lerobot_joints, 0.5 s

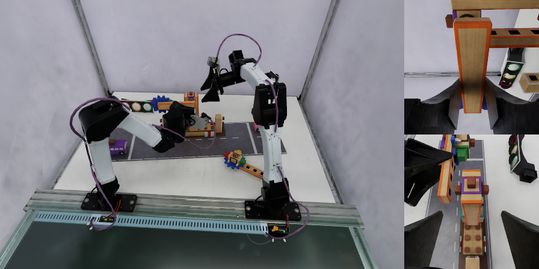R joints 15 124 120 -55 -72 -57, 422 -29 232, -11 96 -26, 99 11 -1, 87. L joints -54 98 41 58 -51 91, 359 81 205, 100 -5 0, 0 1 -100, 31. Camera -459 -83 819, 72 5 -69, 6 -100 -1
{"right_j1.pos": 15.4, "right_j2.pos": 124.3, "right_j3.pos": 120.4, "right_j4.pos": -54.7, "right_j5.pos": -72.4, "right_j6.pos": -57.1, "right_grip.pos": 100, "left_j1.pos": -53.7, "left_j2.pos": 98.3, "left_j3.pos": 41.1, "left_j4.pos": 57.9, "left_j5.pos": -51.0, "left_j6.pos": 91.0, "left_grip.pos": 36}

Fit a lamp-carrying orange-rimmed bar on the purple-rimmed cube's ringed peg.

{"right_j1.pos": 15.4, "right_j2.pos": 124.3, "right_j3.pos": 120.4, "right_j4.pos": -54.7, "right_j5.pos": -72.4, "right_j6.pos": -57.1, "right_grip.pos": 100, "left_j1.pos": -52.8, "left_j2.pos": 98.6, "left_j3.pos": 42.1, "left_j4.pos": 58.3, "left_j5.pos": -50.1, "left_j6.pos": 91.5, "left_grip.pos": 0}
